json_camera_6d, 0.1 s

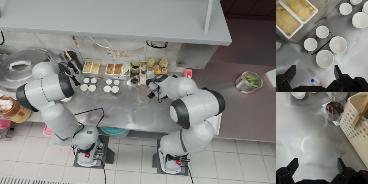R 109 2 1256, -38 22 90, 52 -75 41, 88. L -523 -96 1274, 20 26 95, 63 70 -33, 88. Camera 1221, 2 -47 -88
{"right": {"position": [0.109, 0.002, 1.256], "rotation": [-0.763, -0.625, -0.167, 0.524, -0.748, 0.408], "gripper": 0.088}, "left": {"position": [-0.523, -0.096, 1.274], "rotation": [0.748, -0.664, 0.021, 0.633, 0.702, -0.326], "gripper": 0.088}}

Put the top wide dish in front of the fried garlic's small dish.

{"right": {"position": [0.108, 0.002, 1.256], "rotation": [-0.762, -0.626, -0.166, 0.525, -0.747, 0.408], "gripper": 0.088}, "left": {"position": [-0.513, -0.083, 1.257], "rotation": [0.739, -0.673, 0.035, 0.639, 0.683, -0.354], "gripper": 0.088}}
